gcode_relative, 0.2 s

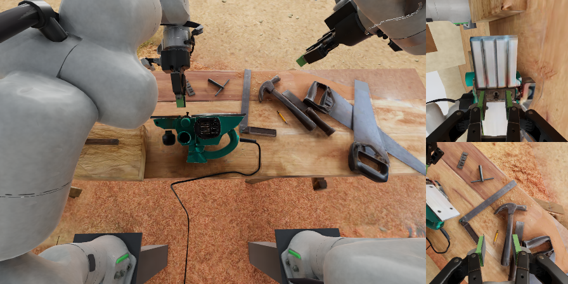R 512 -270 273, 30 33 -90, 73 -68 0, 45. L 465 91 111, -86 -3 -51, 51 -7 -86, 34. Camera 68 5 694, 40 -3 -91, -2 -100 2

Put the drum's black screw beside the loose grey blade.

T1 G91 G1 X0.0 Y0.0 Z0.0 A0.0 B0.0 C0.0 S44.7
T2 G91 G1 X-3.7 Y-0.2 Z-1.3 A0.0 B0.0 C0.7 S0.0
